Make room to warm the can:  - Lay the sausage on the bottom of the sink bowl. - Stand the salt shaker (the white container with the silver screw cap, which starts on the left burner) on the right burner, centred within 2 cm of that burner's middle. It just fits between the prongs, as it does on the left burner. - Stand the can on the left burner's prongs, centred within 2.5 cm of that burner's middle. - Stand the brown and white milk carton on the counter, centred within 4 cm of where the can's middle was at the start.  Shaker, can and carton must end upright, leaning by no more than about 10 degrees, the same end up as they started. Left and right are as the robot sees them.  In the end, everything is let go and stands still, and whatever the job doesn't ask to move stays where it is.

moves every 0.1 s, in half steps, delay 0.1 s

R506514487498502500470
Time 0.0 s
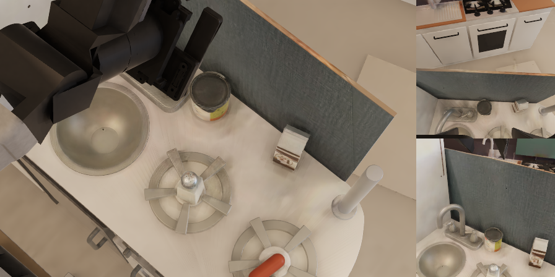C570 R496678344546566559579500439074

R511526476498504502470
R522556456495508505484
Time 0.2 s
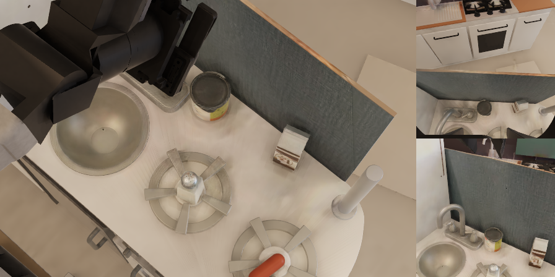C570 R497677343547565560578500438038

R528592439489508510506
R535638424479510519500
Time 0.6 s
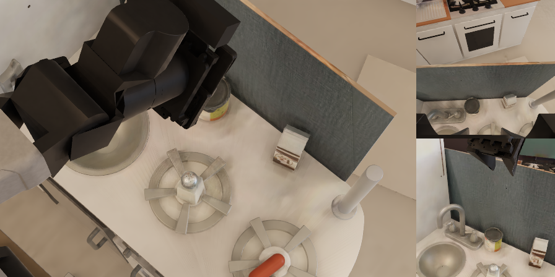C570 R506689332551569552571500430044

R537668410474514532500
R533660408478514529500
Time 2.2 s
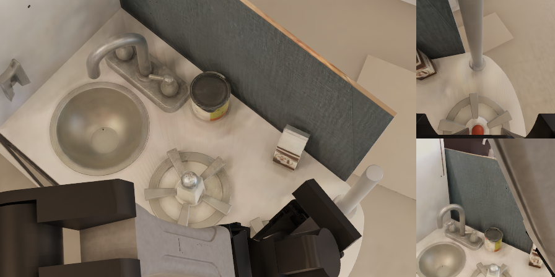C570 R536748294549580533560497420044

R459538496500498514500
R459538494500498514500
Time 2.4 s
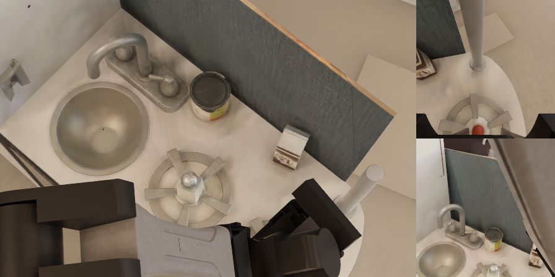C570 R536748294549580534560497420044

R459538494500498514500
R465532495500498512500
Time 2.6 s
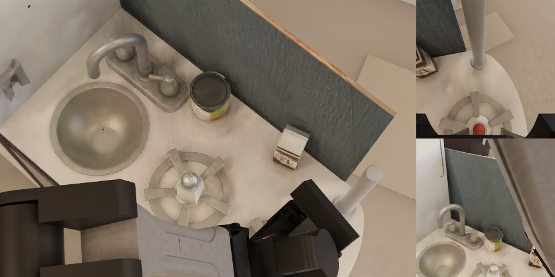C570 R533750294546582534560499420044

R479518497501498508500
R494506501
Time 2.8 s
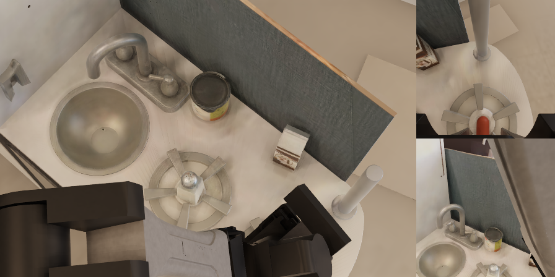C570 R531752294544583534561500421044

R498500500
hold
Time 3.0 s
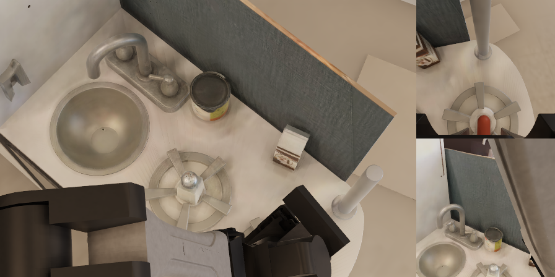C570 R531752294544583534561501421044

hold
hold
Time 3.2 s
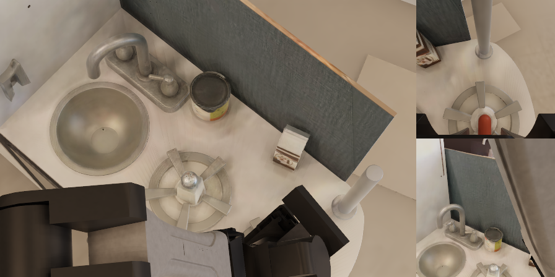C570 R531752294543583535561501421044

hold
R502508502
R501516504
R500530502
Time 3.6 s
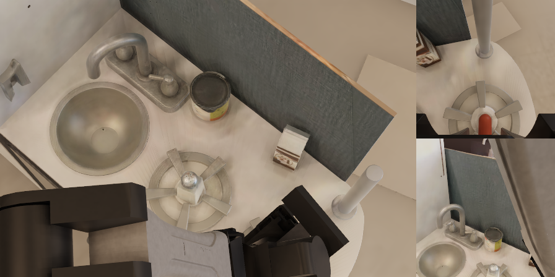C570 R531753294543583535561501421044

R496538503
R490538501
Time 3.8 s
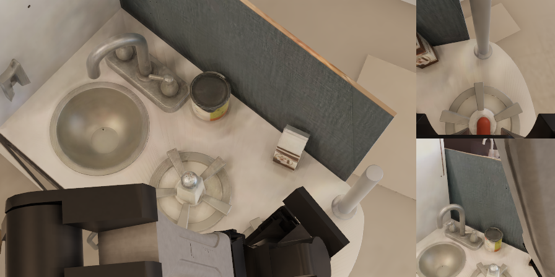C570 R532756294544583535561500421044

R488530502
R494514503
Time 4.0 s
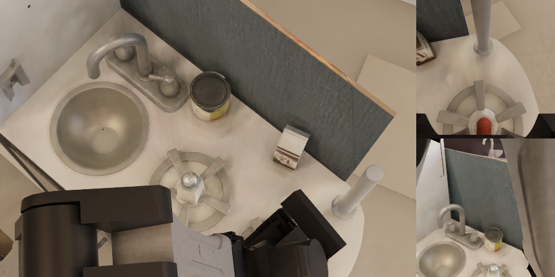C570 R530759294543583535561501421044

R498504502
hold
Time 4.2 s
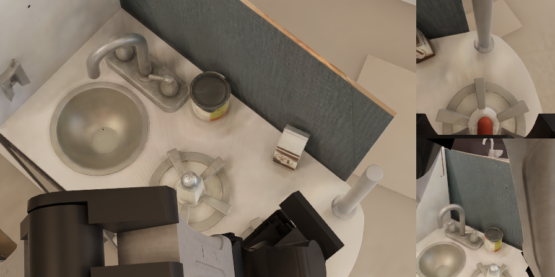C570 R530759294543584535561501421044

hold
hold
hold
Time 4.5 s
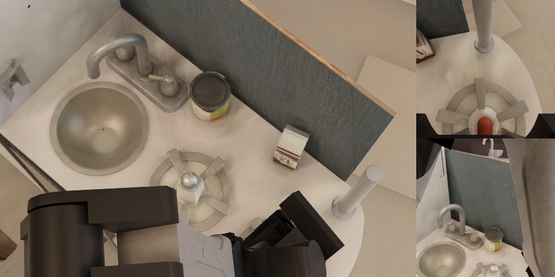C570 R530759294543583535561501421044

hold
hold
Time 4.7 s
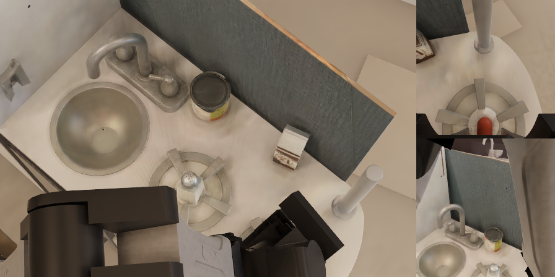C570 R530759294543583535561501421044

hold
hold
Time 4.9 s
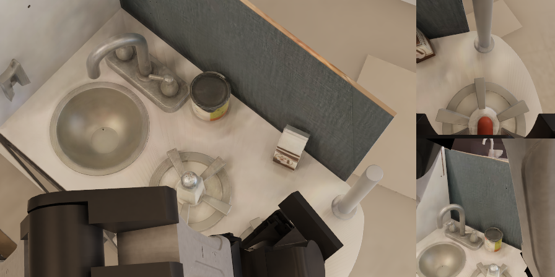C570 R530760294543583535561501421044

R500500500500502500469
R500500500500502500469
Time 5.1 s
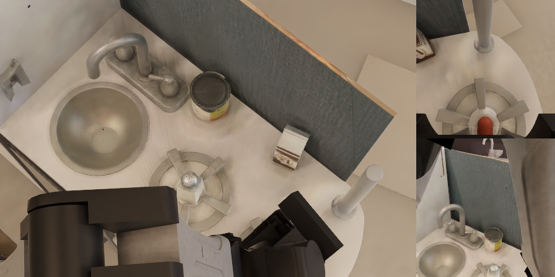C570 R530760294543583535561501421030

R500500500500502500482
R502500498498502500495
